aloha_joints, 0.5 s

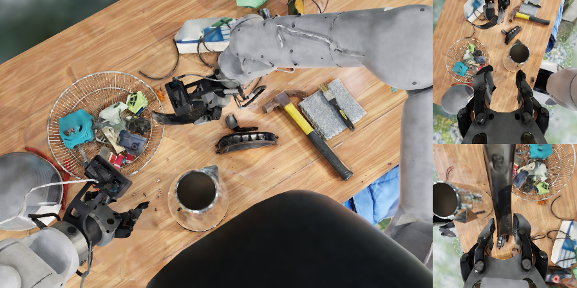R joints 36 -64 -68 -84 3 -39 0, 467 -136 251, 5 60 -80, 98 -20 -9, 37. L joints -5 -23 1 -129 4 -10 -41, 349 71 380, 23 -67 -71, -95 -33 0, 45. Camera 177 -7 1089, 23 -15 -96, -55 -84 0
[-0.088, -0.401, 0.012, -2.243, 0.074, -0.177, -0.712, 0.38, 0.635, -1.109, -1.186, -1.475, 0.052, -0.683, 0.000, 0.31]

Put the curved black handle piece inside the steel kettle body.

[-0.057, -0.647, -0.077, -2.124, 0.053, -0.058, -0.736, 0.45, 0.571, -0.967, -1.001, -1.456, -0.639, -0.865, -0.459, 0.00]
